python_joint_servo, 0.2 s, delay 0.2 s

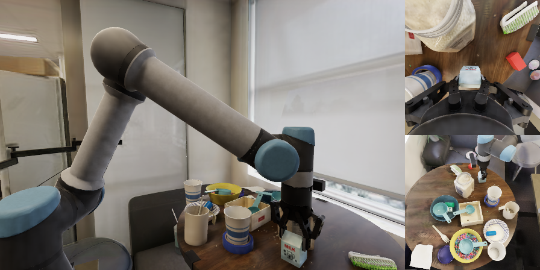R joints -211 -62 96 -123 -90 -46, 605 -205 84, -1 0 -100, 26 -97 -1, 48. Camera 161 -549 409, 44 89 -8, 90 -44 -1
arm.servo_j([-3.679, -1.080, 1.670, -2.155, -1.570, -0.796])
arm.gripper.move(0.048)

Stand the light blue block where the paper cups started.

arm.servo_j([-3.679, -1.041, 1.695, -2.222, -1.571, -0.797])
arm.gripper.move(0.008)
